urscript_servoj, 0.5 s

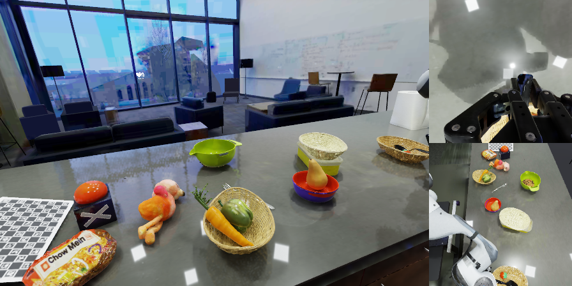R joints -30 17 -19 -117 6 127 -34, 375 -426 63, -8 4 -100, 33 95 1, 19. Camera 2 608 421, 88 -31 -35, -35 -93 -5
servoj([-0.5166, 0.2945, -0.3361, -2.0342, 0.1096, 2.2156, -0.5932])
rq_move(199)

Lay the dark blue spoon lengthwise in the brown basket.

servoj([-0.5122, 0.3086, -0.3388, -2.0121, 0.0921, 2.2096, -0.5895])
rq_move(154)
